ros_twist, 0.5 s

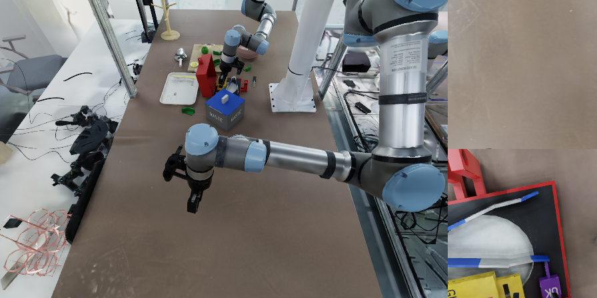R 427 -35 72, 19 2 -98, 28 96 7, 36. L 475 804 275, 11 5 -99, -21 -97 -7, 87. Camera 377 1125 1005, 2 -58 -81, -100 -3 0

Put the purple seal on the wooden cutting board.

right_twist: {linear: {x: 0.016, y: 0.011, z: 0.001}, angular: {x: -0.05, y: 0.00, z: 0.10}}
right_gripper: {position: 0.036}
left_twist: {linear: {x: 0.000, y: 0.000, z: 0.000}, angular: {x: 0.00, y: 0.00, z: 0.00}}
left_gripper: {position: 0.087}
